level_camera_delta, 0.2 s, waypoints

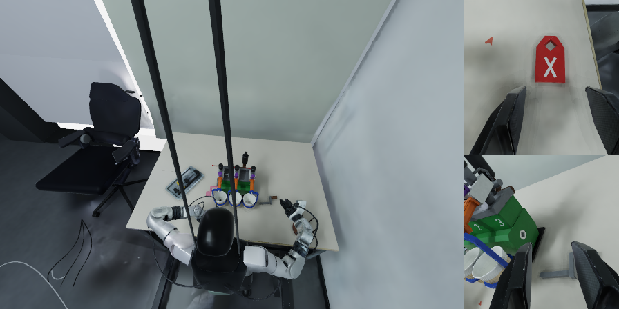R 293 875 402, -35 19 92, 86 45 24, 32. L -54 989 310, 67 72 -15, -17 -4 -98, 52. Camera 1026, 2 77 63, 100 -2 0

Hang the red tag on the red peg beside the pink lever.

R487456468529476477501 L504493500503501497501
